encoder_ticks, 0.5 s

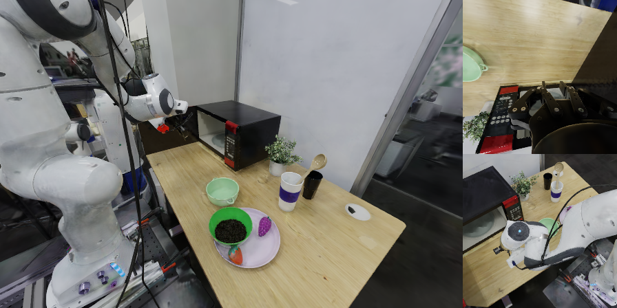R joints 36 -2 -1 -142 -20 164 55, 462 328 210, 37 16 -92, 2 98 18, 40. Camera 67 -484 606, 58 64 -51, 74 -68 0
2457,2031,2035,433,1818,3915,2670,40

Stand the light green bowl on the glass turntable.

2368,1957,2044,333,1474,3940,2949,40
